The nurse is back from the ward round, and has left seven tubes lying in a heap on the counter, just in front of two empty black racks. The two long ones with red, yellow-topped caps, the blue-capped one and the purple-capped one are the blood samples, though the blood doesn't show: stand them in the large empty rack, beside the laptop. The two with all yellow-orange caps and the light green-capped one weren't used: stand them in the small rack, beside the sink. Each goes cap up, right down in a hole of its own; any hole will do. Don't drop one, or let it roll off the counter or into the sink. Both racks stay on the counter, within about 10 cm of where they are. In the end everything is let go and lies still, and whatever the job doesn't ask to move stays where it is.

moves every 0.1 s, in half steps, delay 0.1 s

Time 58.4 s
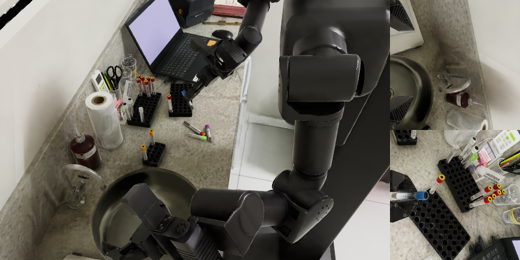C548 R490710480444583508551527582011e566633545 L453675335431558544555501584103e559670352

R485504541526494523490
R481504540526494523490
R479506542526496523490
R477508542526498523490
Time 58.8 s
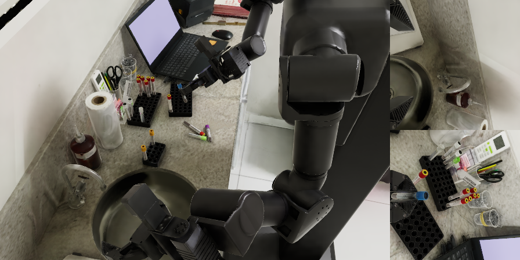C548 R485708487430570518543521588011e568634545 L453675335431558544555501584103e559670352

R476510545528498522490
R475512541525498521490
R480514536520498516490e511522487
R484514528517498512490e514520489
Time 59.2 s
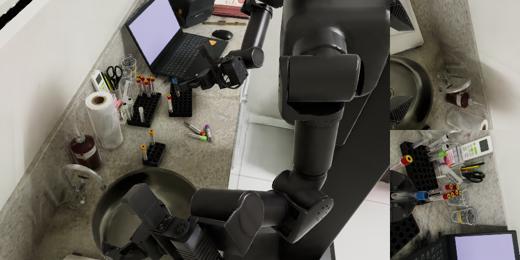C548 R479709496419552527538511592011e568638543 L453675335431558544555501584103e559670352

R490512519510500508490
R491512513507498504490
R489506513508498506490
R491506513508498506490
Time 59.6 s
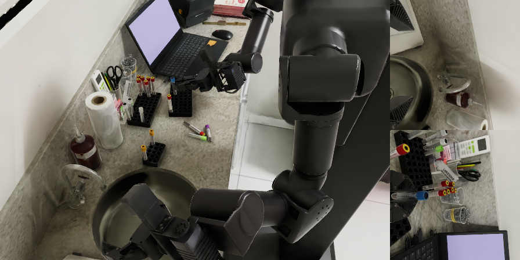C548 R476710501415543531536505593011e569641541 L453675335431558544555501584103e559670352

R494508510505498505490
R494508508505498503490
R494508508505498503490
R494506508505498505490
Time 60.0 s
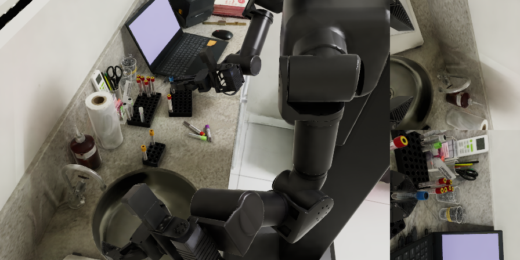C548 R475711503413538531535503594011e569642540 L453675335431558544555501584103e559670352

R496506507
R499506502
R500504500
hold
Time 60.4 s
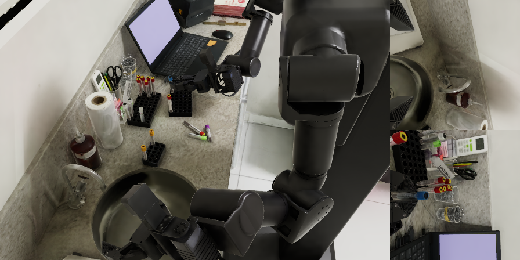C548 R474712504412536531534502594011e569643539 L453675335431558544555501584103e559670352

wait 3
R500506498
R500510498
R501512498502500501490
R502512500
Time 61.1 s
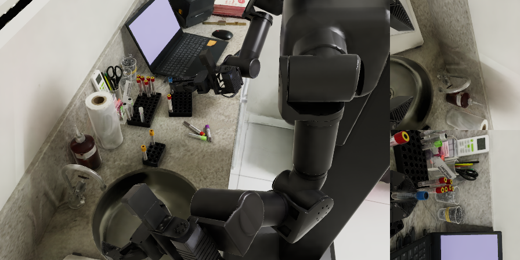C548 R474713504412536531534501594011e569643539 L453675335431558544555501584103e559670352

R502514500
R500512500
R500510498
R500510498
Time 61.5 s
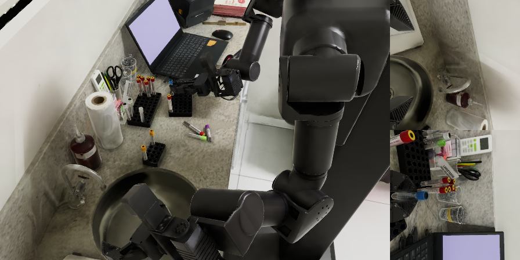C548 R474715503412535532534501594011e568645537 L453675335431558544555501584103e559670352

R500510500
R500512500
R500512500
R500512500
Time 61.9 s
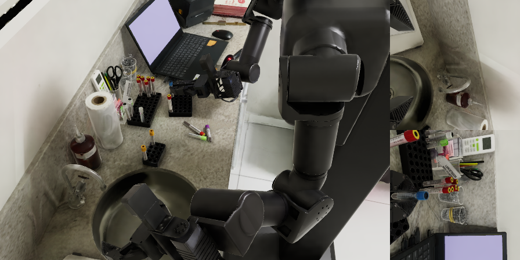C548 R474717503412535532534501594011e568646536 L453675335431558544555501584103e559670352

R500512500
R500512500
R500512500
R498512500e510510491
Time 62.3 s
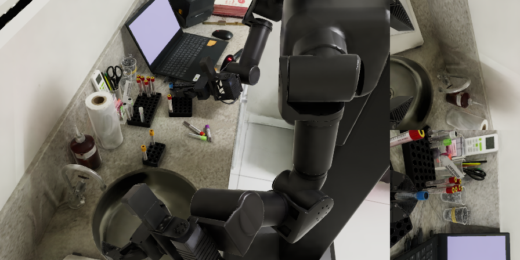C548 R474720503412535532534501594011e568648535 L453675335431558544555501584103e559670352

R498512500e510512491
R500508502
hold
hold
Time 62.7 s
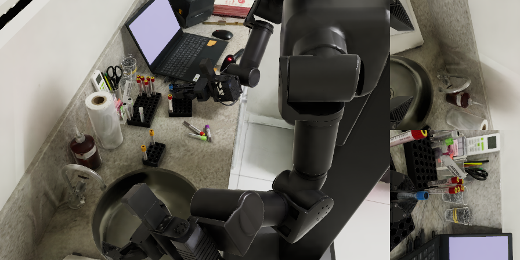C548 R473722503412535532534501594011e569649534 L453675335431558544555501584103e559670352

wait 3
R502502501500500500514
R502502501500500500513
R502502500500500500511
R500496498
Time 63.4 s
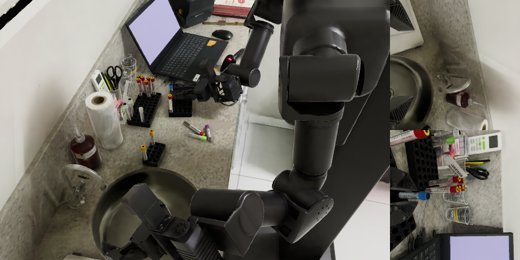C548 R474722504412535532534501594020e570649534 L453675335431558544555501584103e559670352

R511496493
R522494491
R536490487
R544484485
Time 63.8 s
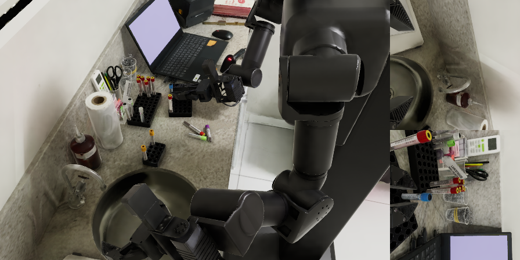C548 R476721502412535532534501594023e571649534 L453675335431558544555501584103e559670352

R539480482486504495500
R532480480477508489500
R527474475470510487500
R528476471467512483500e523482517
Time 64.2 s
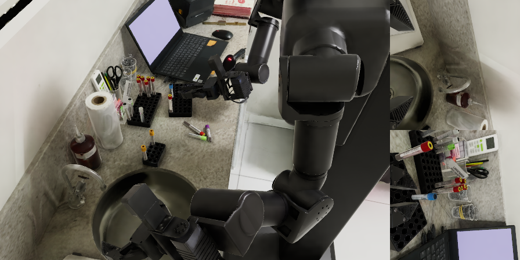C548 R484718498415543531538509592023e574646537 L453675335431558544555501584103e559670352

R526478469467514483500e522486513
R523482468467514483500
R523486468469514483500
R521486468469514483500
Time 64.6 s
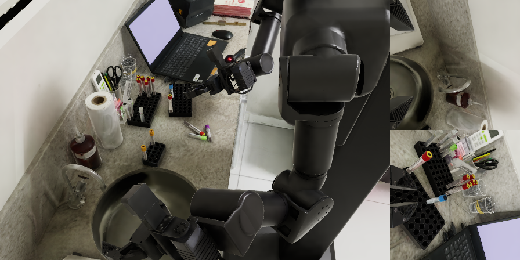C548 R490716492425561527549524584023e576644539 L453675335431558544555501584103e559670352

R519488467469516483505
R517488467469516483505
R514490466469516483505e507508494
R514490466471518482500e508510492
